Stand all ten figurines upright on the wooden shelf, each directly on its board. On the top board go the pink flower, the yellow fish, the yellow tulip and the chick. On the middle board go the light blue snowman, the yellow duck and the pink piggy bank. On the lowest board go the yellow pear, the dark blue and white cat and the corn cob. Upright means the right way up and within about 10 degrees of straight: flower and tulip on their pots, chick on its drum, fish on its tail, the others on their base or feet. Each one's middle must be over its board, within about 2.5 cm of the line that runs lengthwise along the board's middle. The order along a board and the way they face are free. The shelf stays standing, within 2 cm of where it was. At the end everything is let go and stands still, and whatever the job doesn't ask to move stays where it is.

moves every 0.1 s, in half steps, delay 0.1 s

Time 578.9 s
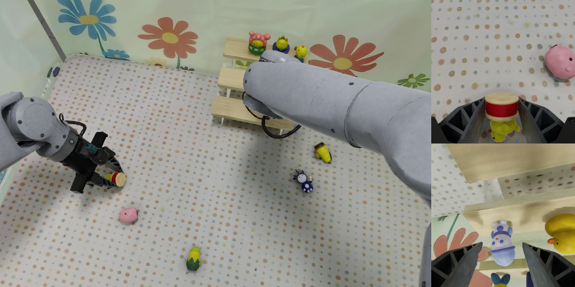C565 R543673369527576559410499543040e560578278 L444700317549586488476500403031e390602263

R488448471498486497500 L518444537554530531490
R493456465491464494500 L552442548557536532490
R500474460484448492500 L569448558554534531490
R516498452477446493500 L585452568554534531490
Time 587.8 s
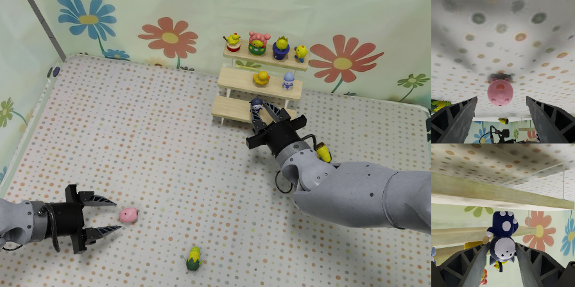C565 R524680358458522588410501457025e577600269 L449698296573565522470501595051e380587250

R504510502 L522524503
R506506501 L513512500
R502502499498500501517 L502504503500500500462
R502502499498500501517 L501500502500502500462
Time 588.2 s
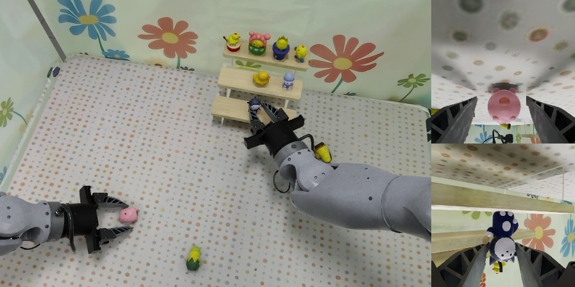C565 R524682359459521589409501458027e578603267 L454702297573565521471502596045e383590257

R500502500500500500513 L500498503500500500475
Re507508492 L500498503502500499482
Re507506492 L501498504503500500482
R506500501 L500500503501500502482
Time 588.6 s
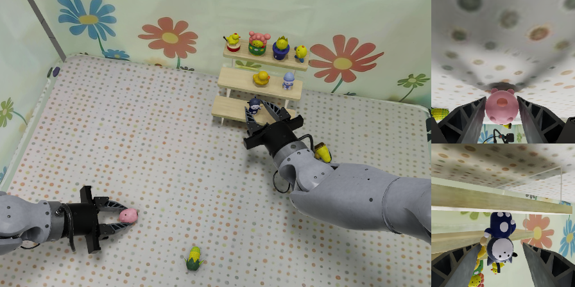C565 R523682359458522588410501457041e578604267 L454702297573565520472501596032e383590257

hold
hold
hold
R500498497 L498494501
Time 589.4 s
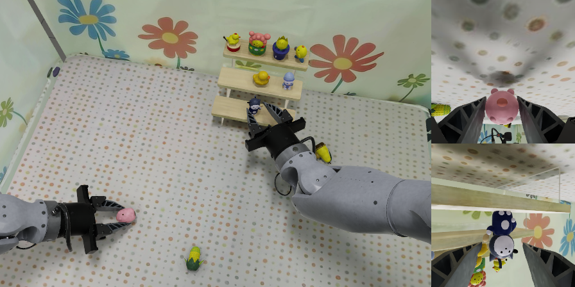C565 R524681357459521588409501458041e581602265 L453699296572566521471502596032e382588254

R531478446484498492500e559448472 L552436581500458497490
R557486449469496483500e570426464 L582440601502462496490
R578498458457496477500 L589454603503470498490
R590502469456496476507 L596458603503474498490
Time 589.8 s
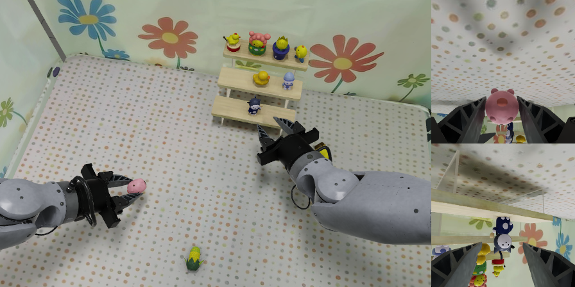C565 R532681346459542581411501455041e590592261 L462688312564566540445502584032e381586253

R591506473457496477507 L596460603500474497490
R596512474462496476506 L597460604500474497490e554522580
R598514473466496478500 L594462607502476499490e562524578
R596516474472498483500 L593464602500474497490
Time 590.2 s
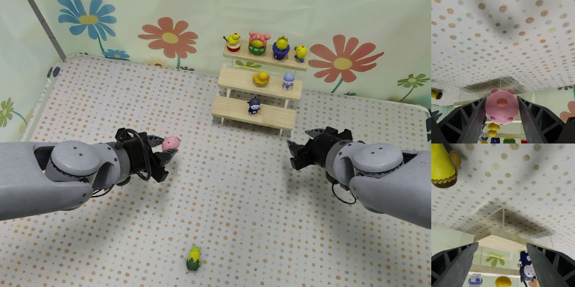C565 R549685338466571561413500451049e596579256 L479680334554565553429503570032e392589270

R593518477477498487500 L593464605500474500490
R577516479486498491500 L594462607500474500490
R562512485492500493500 L594462607502474499490
R539508488495500496500 L589476603502474499490
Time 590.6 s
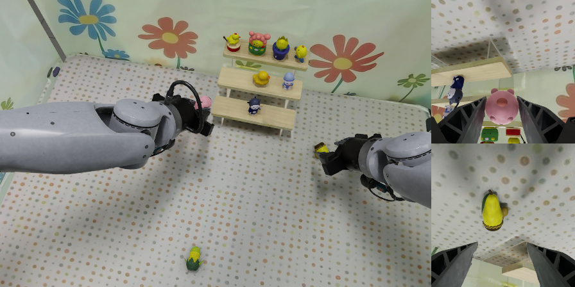C565 R566689332471582549414500449049e598576254 L497673356542566562416504553032e409592285

R524506495 L584490600502474499490
R512502499 L559508573500482500490
R504502499 L538520546500492500490
L514522525e530524502
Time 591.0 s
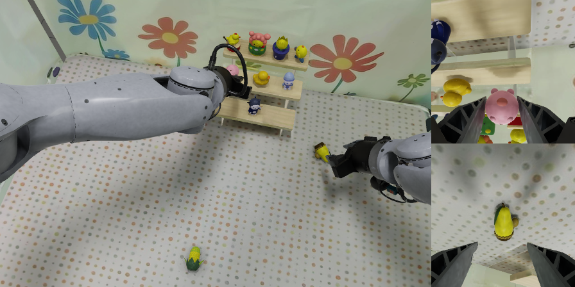C565 R570690331471583548414500449049e599576253 L510672374533565568409504540032e428596293

L509514511
L504508505
L503504500
hold
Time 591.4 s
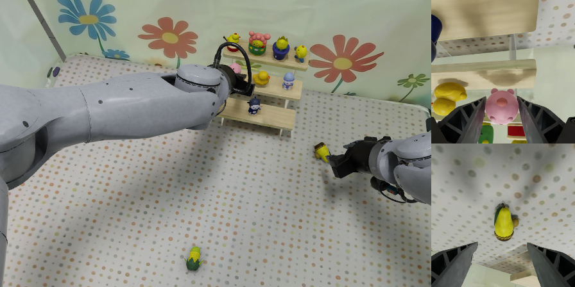C565 R570690331471583548414500449049e599576253 L512674376532565568408504539032e432599293

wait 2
R498508504 L501504502
R494516509 L502506503
R485536519 L502512506
R478550527 L503516508498502504490
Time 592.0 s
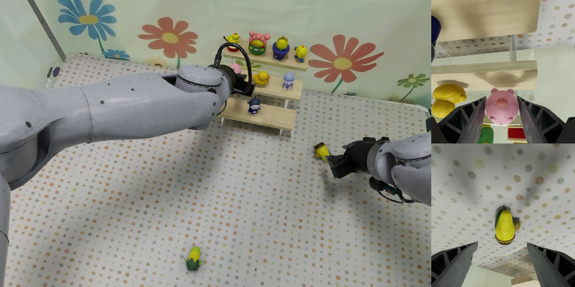C565 R570693333472583548414500449049e598578254 L512675377532565568408504539032e432599293

R475554524 L502516506
R479546521 L501512504
R485528514 L498510501
R491514504 L497508500
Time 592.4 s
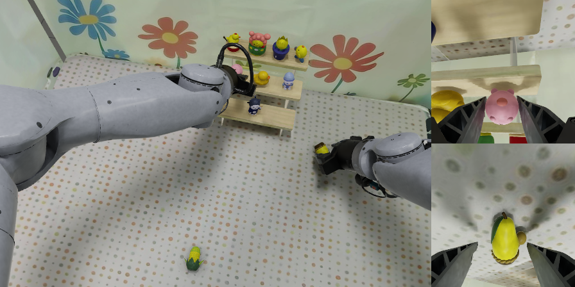C565 R566701338472583548414500449049e593585260 L513677378532566568408503540032e434600293

R496504501500498500461 L500504500500500500517
R496500501500498500461 L500502500500500500517
R497500502500500500474 L500502500500500500513
R498500501500500500485
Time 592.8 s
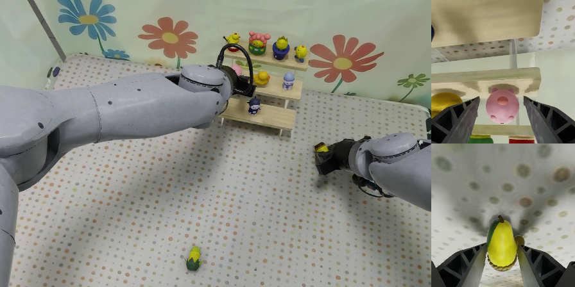C565 R566703338472583548414500449026e592586261 L513678378532566568408503540046e435600293

R498500501500500500485
R498500501500500500485
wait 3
R502494499 L499498498
R502490499 L498496497
R505470496500502503490 L494488489
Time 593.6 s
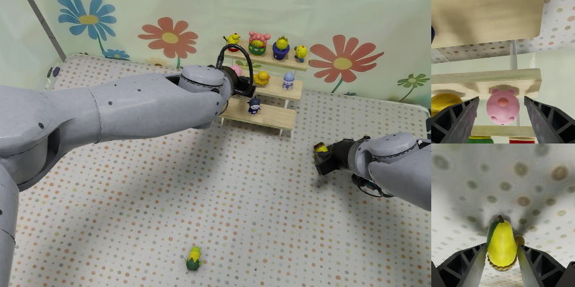C565 R565702338471583548414500449026e592586260 L513678377532567567408503540047e434600293

R508454494499504506490 L490480487
R505452496491524527490 L486466478496498501500
R499458498482542549490 L481456469490498503500
R495468504478548557490 L482460453472496509500
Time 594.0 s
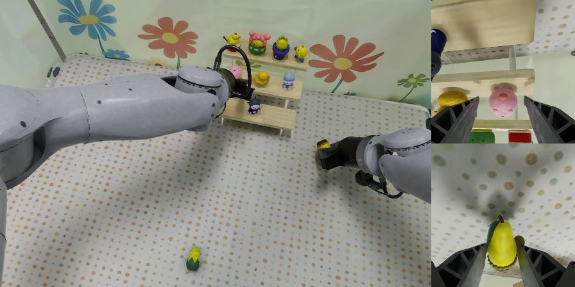C565 R565695336465581547410485459026e596583257 L510675373531569565408503539047e431598293

R495478504477548558490 L481472439454494515500
R488484507477548558490 L485482431453494514500
R485486507475548559490 L487494427457494513500
R482488506475546559490 L487510417458496514500
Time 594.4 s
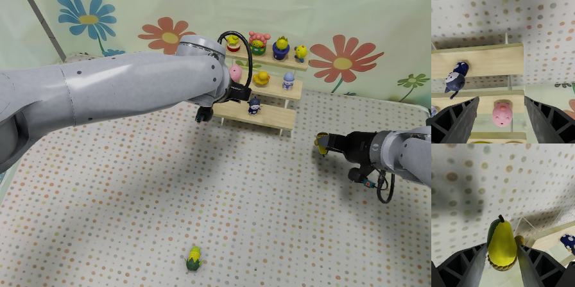C565 R561689338448570549419442498026e599588252 L505672359520589541406506533047e429591294

R482490506474546558490 L488514416458496514500
R479492506475546559490 L484516414458494514500
R478492507475544559490 L483516415460494513500
R478492504472544559490 L482518413463496514500
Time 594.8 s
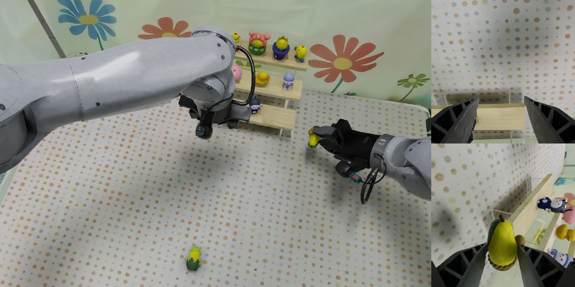C565 R556685340438554557457416533026e600594250 L502676339509599510404506528047e432591295

R478490507472546559490 L480520412464496512500
R474490505475546559490 L479522407466496511500
R472490503475544559490 L478526406467496513500
R474492502475546559490 L479526403471498512500
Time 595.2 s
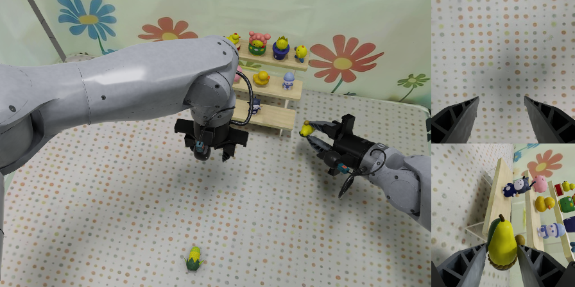C565 R552682343439538570512417555026e601600246 L498680320500599484403504522047e433591295

R474490505475546559490 L480526402474500509500
R471490502474546558490 L478526399476498508500e492496499
R472488503474546558490 L473526399478498507500e492492499
R471488505475548557490 L473520409483500508500
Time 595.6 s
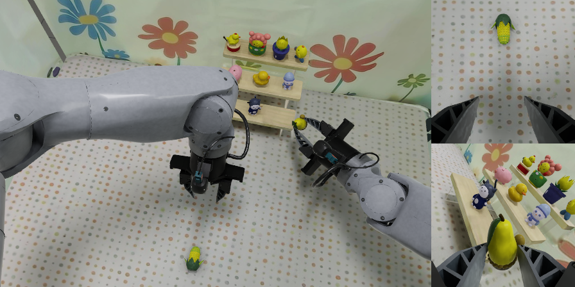C565 R547679346452528583563445555026e601605243 L495686299495594465402502520047e433593295

R470492508475548557490 L477518417486498505500
R467502516475548557490 L485516434490500503500
R467512526476548554490 L487512447492500503500
R468518527484528535490 L493506468e500490503
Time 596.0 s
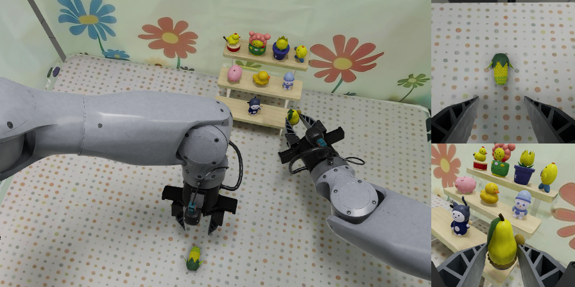C565 R544679349475529592594486530026e599610243 L491689285492590458402500519047e430594294

R471522528492512516490 L494504479e502486503
R489520521496506505490 L496500495
R491512512
R498506504
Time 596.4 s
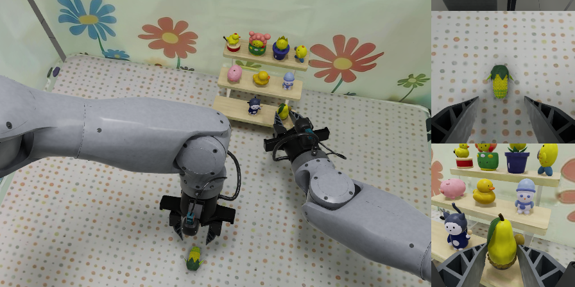C565 R539682354481531593598499521026e594615247 L490690281491590456402500519047e430593294

hold
hold
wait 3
R500500503 L499508496
R499502506 L500516490502498499500
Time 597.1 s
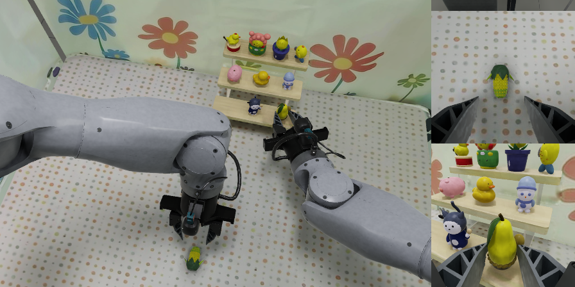C565 R539683354480531593598500521026e593616247 L490690281491590457402500519047e430593294

R499508508500498500490 L496538478503496498500
R500514510502498499490 L494556469504496499500
R502514509 L491556469
R500514503 L494546472
